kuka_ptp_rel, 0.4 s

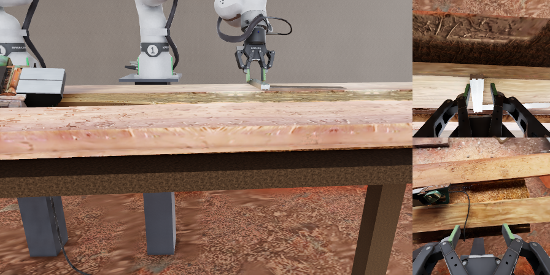R joints -3 -63 -7 -160 -4 125 -5, 347 -359 481, 48 -2 -88, 0 -100 2, 85. L joints -65 -21 132 -153 5 175 -121, 248 683 108, 29 3 -96, -14 99 -2, 45. Camera 1267 494 217, -95 1 -30, 2 100 0

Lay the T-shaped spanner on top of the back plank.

L: PTP_REL {A1 18.75, A2 4.45, A3 -20.54, A4 1.84, A5 -3.23, A6 -10.52, A7 5.31}
L: GRIP(31.9)
